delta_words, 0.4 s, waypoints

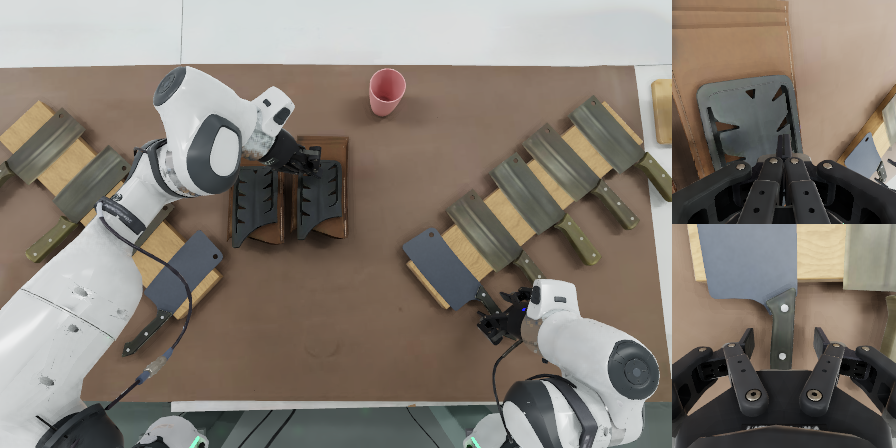R 341 821 -83, -11 98 13, 79 0 62, 64. L -42 766 203, 56 81 -15, 82 -57 0, 0. Camera 860, 0 99 12, 100 0 0

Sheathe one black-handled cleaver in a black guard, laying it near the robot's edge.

R down 4 tipaway 0 close 1
